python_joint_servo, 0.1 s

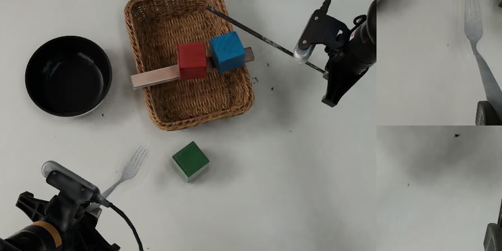R joints 1 103 -71 6 52 -57, 372 -285 128, 13 10 -99, 80 -60 5, 4. L joints -38 68 -21 0 16 0, 195 154 129, 40 -33 -86, -63 -78 0, 16. Camera 38 20 913, 33 -5 -94, -15 -99 0
right.servo_j([0.021, 1.798, -1.232, 0.099, 0.915, -1.003])
right.gripper.move(0.004)
left.servo_j([-0.661, 1.182, -0.370, 0.001, 0.284, 0.003])
left.gripper.move(0.016)

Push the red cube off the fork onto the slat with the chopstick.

right.servo_j([0.041, 1.922, -1.234, 0.059, 0.849, -0.628])
right.gripper.move(0.000)
left.servo_j([-0.655, 1.176, -0.354, -0.019, 0.269, 0.026])
left.gripper.move(0.000)
